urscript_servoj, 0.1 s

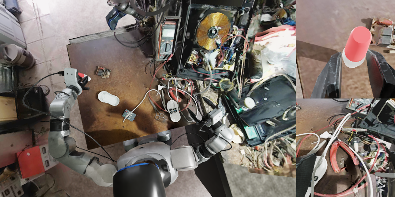R joints 18 -15 -72 -39 22 46 82, 161 -287 106, 90 35 -27, 35 -94 -4, 82. L joints -86 65 -75 30 -87 44 -9, 434 205 66, 65 -23 -72, -32 -95 1, 23. Camera 199 -59 705, 8 -3 -100, -26 -96 1
servoj([0.3129, -0.2675, -1.2547, -0.6772, 0.3760, 0.8110, 1.4327]) # right
rq_move(0) # right
servoj([-1.5047, 1.1332, -1.3079, 0.5160, -1.5174, 0.7727, -0.1620]) # left
rq_move(182) # left

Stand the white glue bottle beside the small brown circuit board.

servoj([-1.4851, 1.1238, -1.3141, 0.5203, -1.5042, 0.7454, -0.1628]) # left
rq_move(213) # left
